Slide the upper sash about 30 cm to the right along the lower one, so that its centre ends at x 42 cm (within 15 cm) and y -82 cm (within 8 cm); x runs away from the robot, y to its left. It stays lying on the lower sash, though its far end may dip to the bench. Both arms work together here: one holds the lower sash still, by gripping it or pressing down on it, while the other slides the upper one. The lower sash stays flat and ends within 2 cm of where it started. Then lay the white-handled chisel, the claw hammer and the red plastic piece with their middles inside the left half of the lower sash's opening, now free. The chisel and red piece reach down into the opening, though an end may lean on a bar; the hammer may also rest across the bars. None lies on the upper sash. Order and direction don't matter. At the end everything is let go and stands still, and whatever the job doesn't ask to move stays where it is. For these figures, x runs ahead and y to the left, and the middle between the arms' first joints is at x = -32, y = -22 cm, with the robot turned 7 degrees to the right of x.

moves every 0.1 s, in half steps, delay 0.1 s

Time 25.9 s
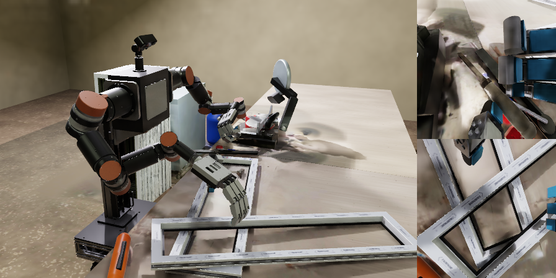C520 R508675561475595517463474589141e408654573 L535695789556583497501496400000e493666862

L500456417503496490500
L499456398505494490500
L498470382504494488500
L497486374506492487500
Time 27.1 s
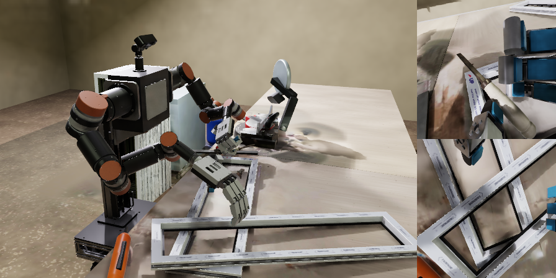C520 R508675561475595517463474589141e408654573 L534693725571569516517505402000e496667817

L495566487
L497564491
L498546494
L497530497
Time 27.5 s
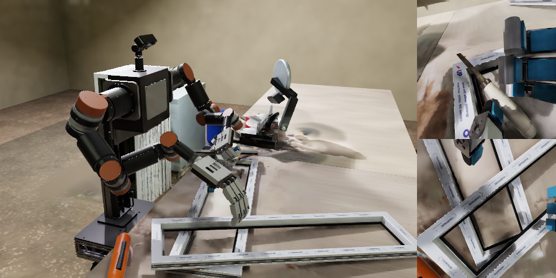C520 R508675561475595517463474589141e408654573 L534706722571569516517505402000e492670815

L497520499
L498514501
L500506500500500500538
L500502500500500500538
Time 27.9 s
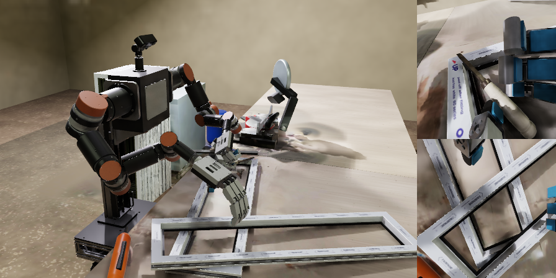C520 R508675561475595517463474589141e408654573 L534709722571569516517505402015e490671815

L500500500500500500522
hold
hold
hold
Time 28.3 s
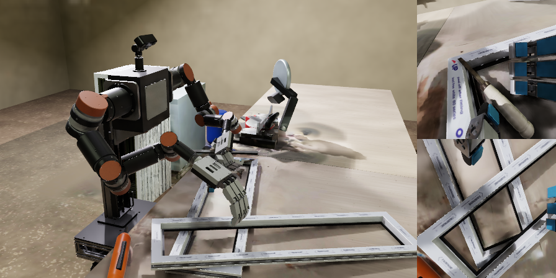C520 R508675561475595517463474589141e408654573 L534709722571569516517505402035e491671816

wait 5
L500486500
L499474503
L500452513498498501500
L498436524496496501500
L497456556490488508508
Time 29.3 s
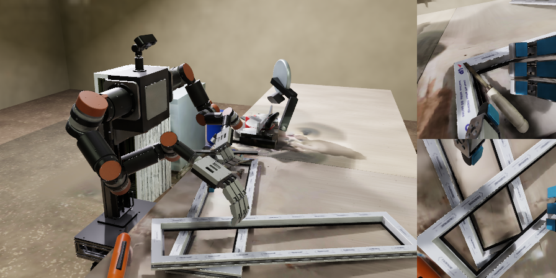C520 R508675561475595517463474589141e408654573 L533701724570570516518504402036e491671818

L494482585482480515508
L489502612478472521513
L488512632475468526511
L482516638475468526514
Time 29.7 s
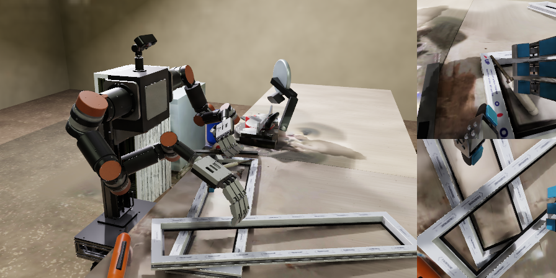C520 R508675561475595517463474589141e408654573 L531697747554583515538491408051e482677839

L475516637477470523510
L468516630478472523513
L465516627480474522510e383510570
L462516624481476519513e375518518
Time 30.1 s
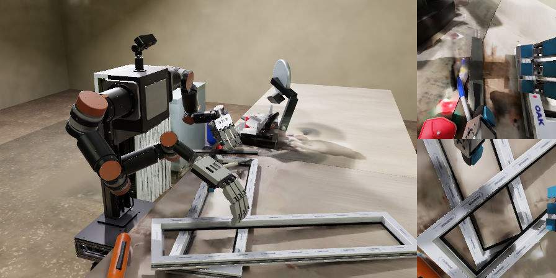C520 R508675561475595517463474589141e408654573 L525699775537593508558484420067e461682859

L459514623481476519509
L465510608483476517510e404496517
L466512595486480514507
L478508563491488510506
